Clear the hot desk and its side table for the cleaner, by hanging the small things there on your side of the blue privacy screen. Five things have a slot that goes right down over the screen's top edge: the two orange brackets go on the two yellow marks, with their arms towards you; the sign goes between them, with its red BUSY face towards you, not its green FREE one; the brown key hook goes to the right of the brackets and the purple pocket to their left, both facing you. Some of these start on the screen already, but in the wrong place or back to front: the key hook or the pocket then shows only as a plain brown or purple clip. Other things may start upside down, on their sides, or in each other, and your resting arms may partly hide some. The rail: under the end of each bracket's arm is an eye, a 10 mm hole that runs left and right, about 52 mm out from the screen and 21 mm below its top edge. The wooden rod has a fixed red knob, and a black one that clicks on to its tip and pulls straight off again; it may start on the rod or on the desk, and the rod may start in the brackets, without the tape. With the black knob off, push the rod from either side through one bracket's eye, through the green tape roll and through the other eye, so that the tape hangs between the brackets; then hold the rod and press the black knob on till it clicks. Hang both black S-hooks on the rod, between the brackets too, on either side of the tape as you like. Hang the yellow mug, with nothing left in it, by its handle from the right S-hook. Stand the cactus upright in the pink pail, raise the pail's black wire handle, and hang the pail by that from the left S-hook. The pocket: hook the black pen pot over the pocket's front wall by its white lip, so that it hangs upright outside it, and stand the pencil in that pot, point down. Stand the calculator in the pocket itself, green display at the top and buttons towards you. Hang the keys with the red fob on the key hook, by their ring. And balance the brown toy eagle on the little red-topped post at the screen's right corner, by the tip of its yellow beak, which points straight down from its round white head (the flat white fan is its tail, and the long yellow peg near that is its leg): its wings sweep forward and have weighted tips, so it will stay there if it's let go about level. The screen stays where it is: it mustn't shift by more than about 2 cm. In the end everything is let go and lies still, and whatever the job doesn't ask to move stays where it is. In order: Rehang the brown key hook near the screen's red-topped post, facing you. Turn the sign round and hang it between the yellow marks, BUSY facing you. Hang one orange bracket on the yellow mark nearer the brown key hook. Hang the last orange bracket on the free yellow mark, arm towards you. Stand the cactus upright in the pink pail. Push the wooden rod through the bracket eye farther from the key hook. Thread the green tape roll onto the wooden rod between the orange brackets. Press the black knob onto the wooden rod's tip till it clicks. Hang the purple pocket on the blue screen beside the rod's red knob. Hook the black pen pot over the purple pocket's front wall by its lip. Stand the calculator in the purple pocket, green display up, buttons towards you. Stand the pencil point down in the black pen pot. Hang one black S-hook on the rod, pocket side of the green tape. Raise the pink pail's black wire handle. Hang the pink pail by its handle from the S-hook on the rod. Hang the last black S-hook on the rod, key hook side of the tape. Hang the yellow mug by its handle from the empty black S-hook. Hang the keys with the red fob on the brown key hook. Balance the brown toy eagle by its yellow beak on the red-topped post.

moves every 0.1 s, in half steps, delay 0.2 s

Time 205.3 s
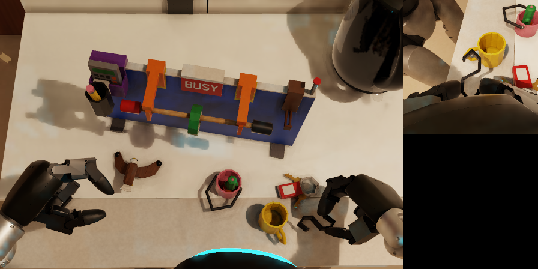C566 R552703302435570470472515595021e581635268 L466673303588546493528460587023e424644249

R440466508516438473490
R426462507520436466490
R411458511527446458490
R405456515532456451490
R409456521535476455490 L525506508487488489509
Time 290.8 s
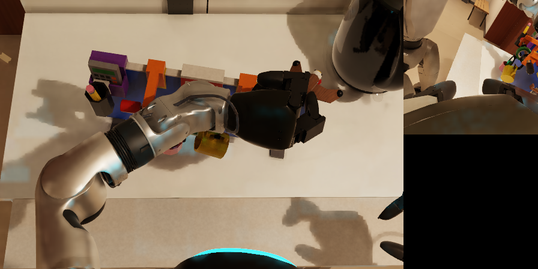C566 R564673293405532502487456589031e585635248 L535654338561526575578501437014e462645300

hold
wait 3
L502496500498500500490
L504490500494500500490
L504494500
L502500500494500500490
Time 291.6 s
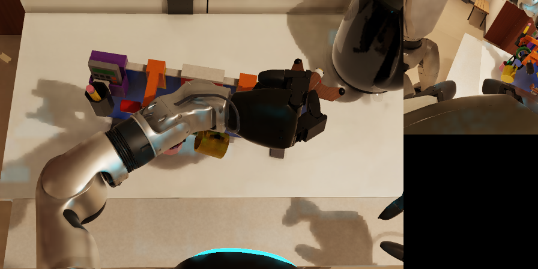C566 R564673293405532502487456589031e585635248 L535653338561525575578502437014e463645300

L500510500
L498514502
L498518502
L498522500
L498520500
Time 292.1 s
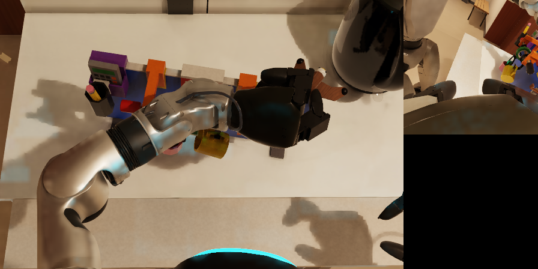C566 R564673293405532502487456589031e585635248 L536653338561526575578500437014e463645300

L500516498
L500512500
L498510498
L498512500
L498510498
